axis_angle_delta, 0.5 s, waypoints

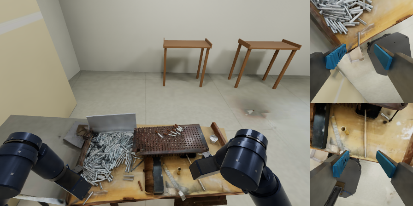R 452 -189 110, 28 8 -96, 26 -97 0, 56. L 396 271 101, 12 -6 -99, -44 -90 0, 56. Base. Head 0 36. Camera 149 1 664, 81 0 -58, 0 -100 0

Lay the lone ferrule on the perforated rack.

right position: 0.0 0.1 0.0; rotation: 0.52 -0.76 -0.40 0.9
left position: 0.1 0.1 0.0; gripper: 5.6
base: 2.4 -0.2 0.0
